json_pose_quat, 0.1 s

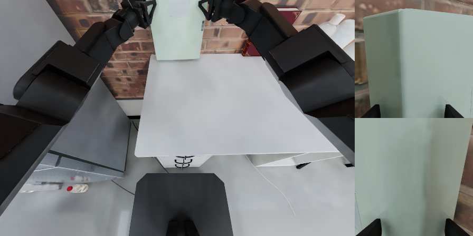R 847 -88 250, 74 67 -6, 67 -74 3, 50. L 841 133 251, 75 -62 24, -64 -77 0, 50. Base. Camera 220 25 422, 50 0 -86, 0 -100 0
{"right": {"position": [0.847, -0.088, 0.250], "rotation": [0.235, -0.675, -0.273, -0.644], "gripper": 0.050}, "left": {"position": [0.841, 0.133, 0.251], "rotation": [0.268, 0.578, -0.208, 0.742], "gripper": 0.050}, "base": [0.000, 0.000, 0.000]}

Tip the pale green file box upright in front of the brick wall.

{"right": {"position": [0.844, -0.086, 0.228], "rotation": [0.240, -0.681, -0.274, -0.635], "gripper": 0.049}, "left": {"position": [0.839, 0.128, 0.240], "rotation": [0.272, 0.581, -0.211, 0.737], "gripper": 0.049}}
